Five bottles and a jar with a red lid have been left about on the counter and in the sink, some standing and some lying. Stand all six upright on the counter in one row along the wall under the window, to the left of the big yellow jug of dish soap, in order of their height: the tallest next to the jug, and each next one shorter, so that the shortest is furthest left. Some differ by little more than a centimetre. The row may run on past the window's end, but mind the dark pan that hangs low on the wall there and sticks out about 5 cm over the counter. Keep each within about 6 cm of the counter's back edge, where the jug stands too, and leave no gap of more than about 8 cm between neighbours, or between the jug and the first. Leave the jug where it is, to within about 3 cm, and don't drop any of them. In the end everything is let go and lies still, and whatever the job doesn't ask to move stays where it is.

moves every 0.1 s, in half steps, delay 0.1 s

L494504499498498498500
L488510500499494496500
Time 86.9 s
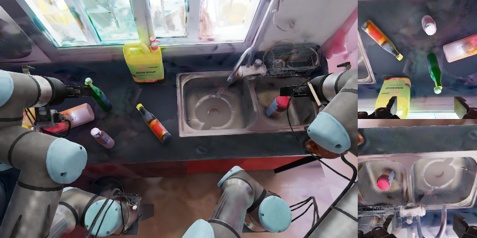C566 R596647338497589545400497499088 L416641336500586550400501498087

L470524500495486491494
L452536499494478485494
L425558500491464477491
L401574500488454470490
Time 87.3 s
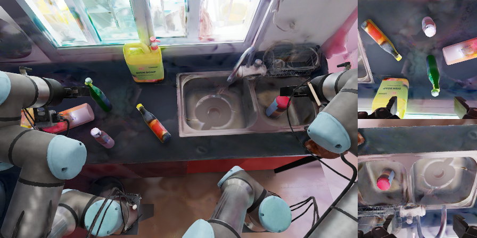C566 R596647338497589545400497499088 L412644336500587549400505492083

L379592499485444466491
L363604499481436461494
L349614497480430459492
L341620498478424458494
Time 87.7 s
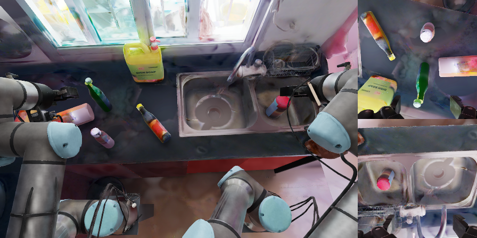C566 R596647338497589545400497499088 L397655336502590543407518468075

L333624496476420458500
L329626496474418458500
L327630496473416460500
L325628495473414462500
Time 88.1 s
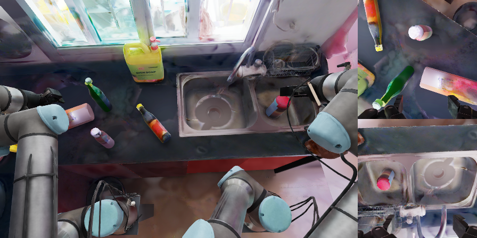C566 R596647338497589545400497499088 L377671336505594534427527437071

L325628495473414464500
L325630495473412466500
L325630495472412468500
L325630495470412469500
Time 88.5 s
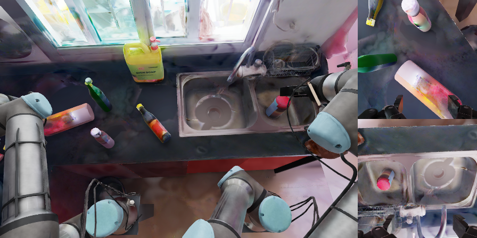C566 R596647338497589545400497499088 L357686336509596526459527413071

L327630498470412471500
L327630498469412473500
L329628496467412477500
L331626496467414479500
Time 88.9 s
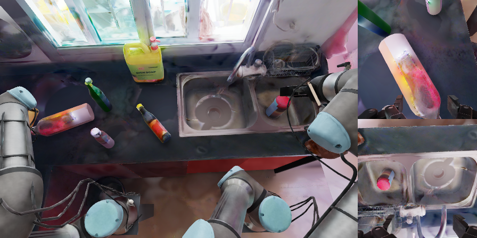C566 R596647338497589545400497499088 L336701335513598517496518402071

L347614495470422484500
L363602497474430486500
L395580497479446489500
L422560497485460492500
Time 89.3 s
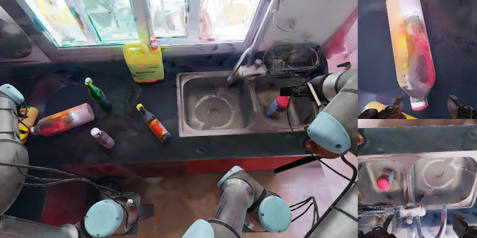C566 R596647338497589545400497499088 L318715335515598509528505404071

L450538499489474494500
L470522498494484497500
L484512500496492499500
L492506499
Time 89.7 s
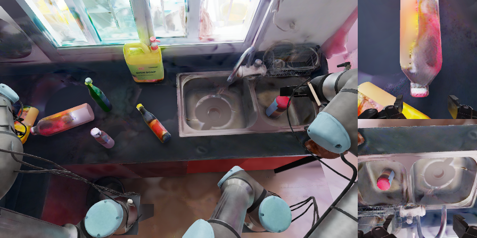C566 R596647338497589545400497499088 L312719335516598507538500407071

L496502499
L496502499
hold
hold
hold
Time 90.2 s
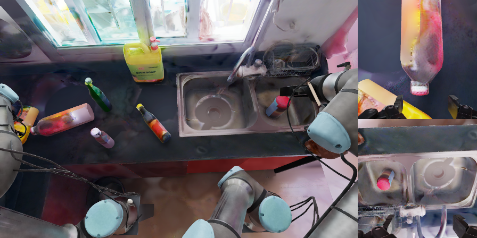C566 R596647338497589545400497499088 L312720335516598506539500408071

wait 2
L501508504
L499516506
L501540510
L502562514
L508584513
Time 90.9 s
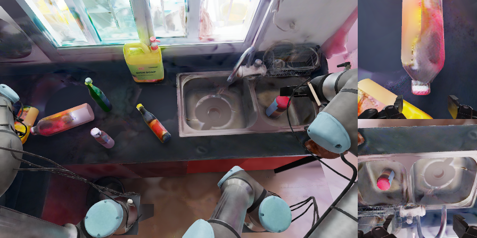C566 R596647338497589545400497499088 L311722335516599507539500408071

L512598512
L515596510
L515590508
L513572506
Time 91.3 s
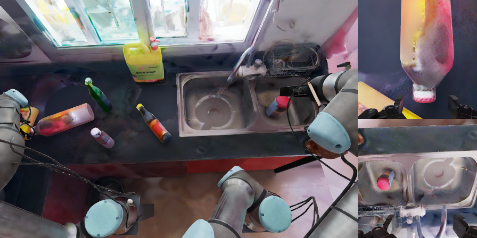C566 R596647338497589545400497499088 L312733337516599507539500408071

L512558504
L508538503500500500460
L506522501500500500460
L504512501500500500460
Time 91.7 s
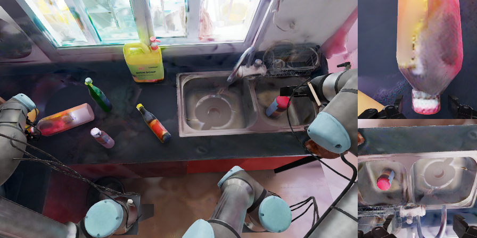C566 R596647338497589545400497499088 L313740337516599507539500408071

L504506501
L504504501500500500460
L502502500500500500460
L502502500500500500460
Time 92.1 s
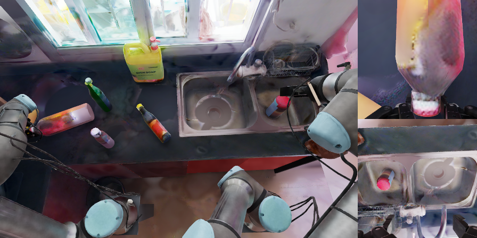C566 R596647338497589545400497499088 L313740337516599507539500408043

L502502500500500498460
L502502500500500498460
L502494500
L502488498
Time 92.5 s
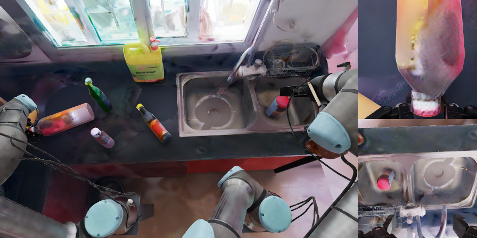C566 R596647338497589545400497499088 L314740338516598507539500408043

L502470498
L502450500
L504422503500500502490
L505400505
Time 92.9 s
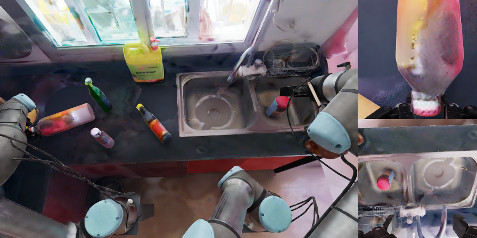C566 R596647338497589545400497499088 L314737337517598506539499408043

L511380508499500506490
L515366508497500508490
L523356511496500514490
L529352512494500517490
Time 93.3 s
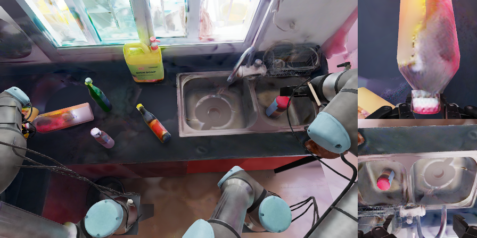C566 R596647338497589545400497499088 L316723338514599505539499408043

L536352515491500523490
L542354516490500529490
L550358519487500535490
L557360522484500540490
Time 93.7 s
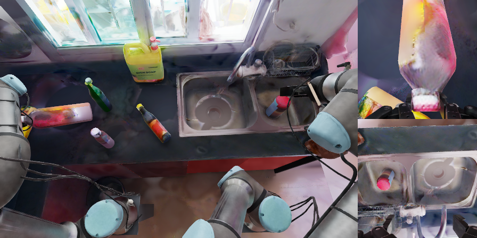C566 R596647338497589545400497499088 L320706340505600501539499408043

L563366525484500544490
L569370526481500548490
L571384526481500548490
L569396524483500546490
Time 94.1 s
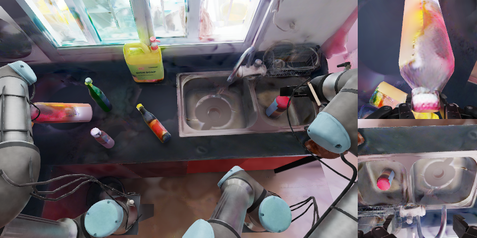C566 R596647338497589545400497499088 L328691343486599493539499408043

L565410523484500540490
L562418521487500537490
L554424520487500533490
L548426519490500529490
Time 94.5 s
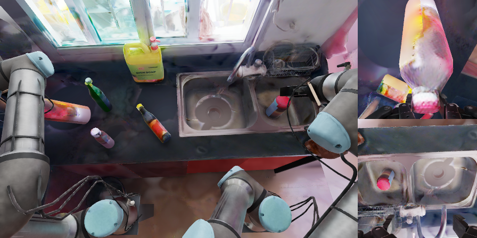C566 R596647338497589545400497499088 L336681346470594486539499408043

L537436513493500521490
L525446510496500516490
L515460506499500510490
L508472503
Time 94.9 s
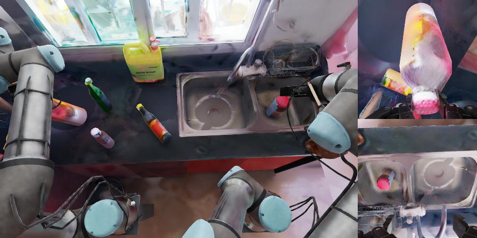C566 R596647338497589545400497499088 L340675347462591483539499408043

L504482503
L502488500
L500492500
L500494500
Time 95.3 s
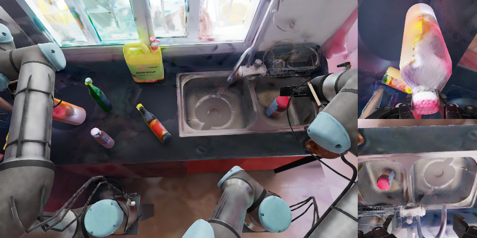C566 R596647338497589545400497499088 L340673347461591483539500408043

L500496500
hold
hold
hold
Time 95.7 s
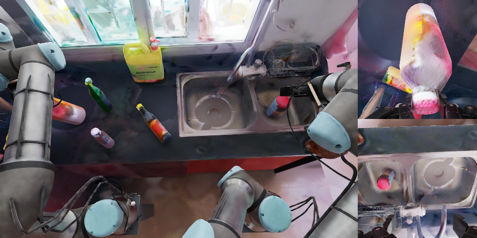C566 R596647338497589545400497499088 L340672347461590483539500408043

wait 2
L500494500
L502486500498502500490
L516468500498510500490
L530452500496518501490
L560436502495532505490
L584424504495544507490
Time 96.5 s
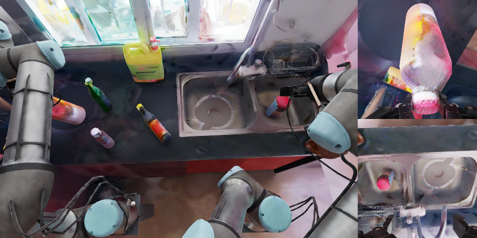C566 R596647338497589545400497499088 L343668347460590484535499406043

L616416508494558511490
L640412512494568513490
L659412519496574514490
L671414522498576514490
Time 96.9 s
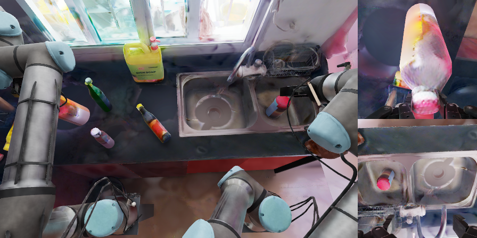C566 R596647338497589545400497499088 L357658349453588493511499401043

L680422528500578512490
L687430533502578512490
L692446543503580510490
L695458550503582510490
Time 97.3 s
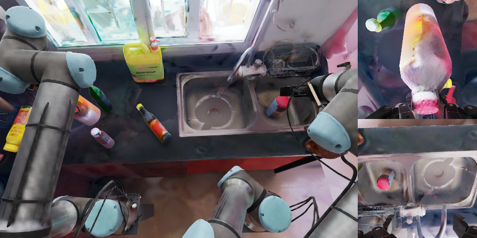C566 R596647338497589545400497499088 L379648353449585510479499402043

L692476568503584508490
L688488581503586507490
L673508603505588507490
L661522620507588505490
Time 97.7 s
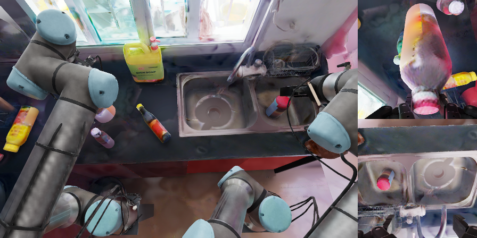C566 R596647338497589545400497499088 L402645362453584529446499416043

L630538638511588506490
L604550652515586506490
L566560659519582507490
L538566663521578509490
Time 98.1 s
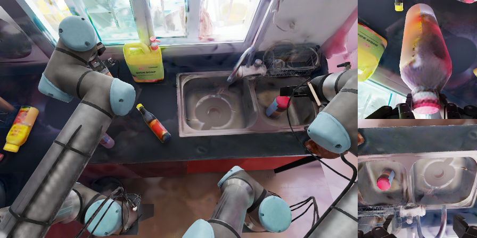C566 R596647338497589545400497499088 L417650379466581548420501441043

L509574663523576511490
L489578662522574515490
L477580650520568517490
L470582641518562517490
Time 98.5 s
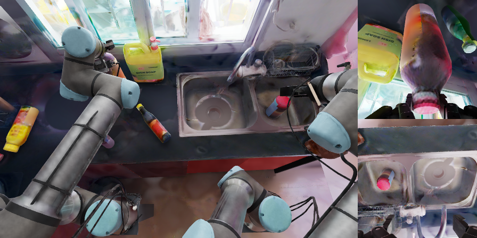C566 R596647338497589545400497499088 L418658398480575563405502469043

L471578619514552512490
L475572602511544510490
L481558576507532505490
L486544557504524503490
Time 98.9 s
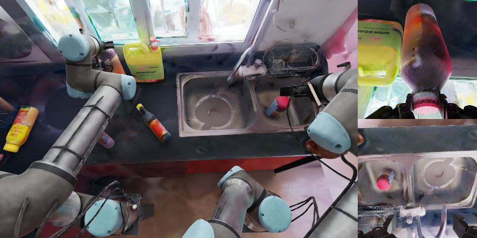C566 R596647338497589545400497499088 L415667412491570570401498489043

L491528535502514500490
L495518522500508500490
L498510512
L499506506
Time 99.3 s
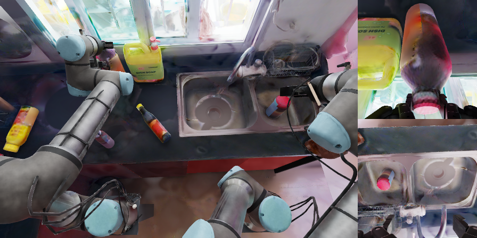C566 R596647338497589545400497499088 L414670416495570571400498495043

L499504504
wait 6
L499498506
L500498512
L497500532
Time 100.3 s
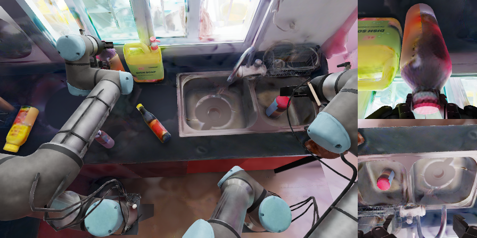C566 R596647338497589545400497499088 L414671417495570571400498496043

L497502550
L495510562
L496516568
L496522554
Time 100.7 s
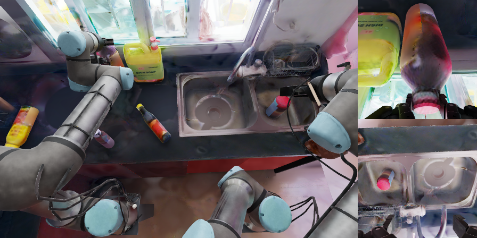C566 R596647338497589545400497499088 L414671423495570571400498496043

L498528540
L498526526
L500526514
L499518508
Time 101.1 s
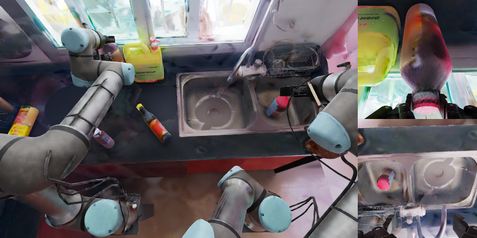C566 R596647338497589545400497499088 L413674428495570571400498496043

L499512504
L500508500
L500506500
L500504498
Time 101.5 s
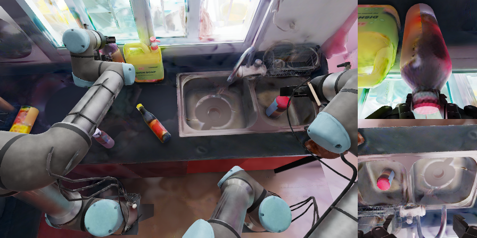C566 R596647338497589545400497499088 L413675429495570571400498496043

hold
hold
L500500498500500500522
L500498498500500500522
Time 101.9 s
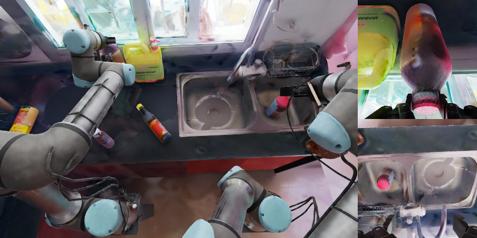C566 R596647338497589545400497499088 L413676428495570571400498496043

L500498498500500500522
L500496500500500500522
L501490494500500500522
L502488488500500500508
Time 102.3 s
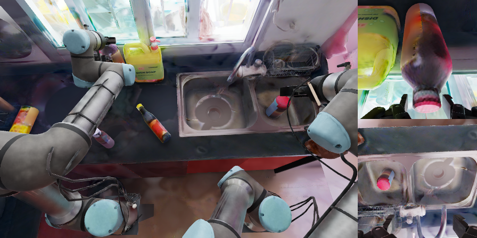C566 R596647338497589545400497499088 L413676428495570571400498496064

L501478478
L503472468
L502460456
L504450446
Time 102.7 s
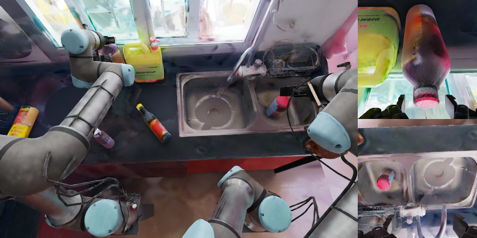C566 R596647338497589545400497499088 L414673425495570571400498496065

L503452450
L502458454
L503472468
L501484480
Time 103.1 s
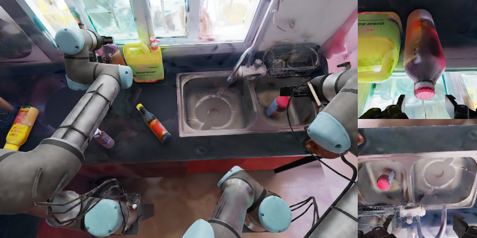C566 R596647338497589545400497499088 L414667420495570572400498496065

L501492490
L501498494
hold
hold
